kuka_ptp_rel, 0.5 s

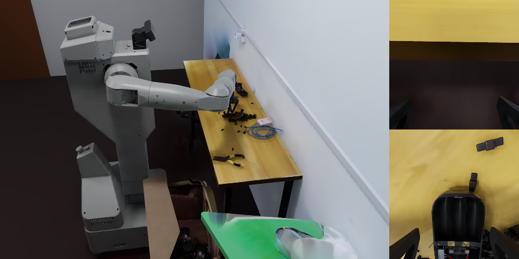R joints -86 -15 101 83 8 -20 90, 574 67 42, 0 -22 -98, 66 74 -17, 74. L joints -38 4 4 -136 6 47 -1, 366 252 -55, 78 1 -62, 2 -100 0, 89. Camera 133 -1592 1090, 12 82 -56, 99 -14 0

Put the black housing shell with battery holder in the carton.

R: PTP_REL {A1 2.45, A2 -0.41, A3 -1.42, A4 -0.26, A5 2.73, A6 0.38, A7 0.30}
R: GRIP(34.5)
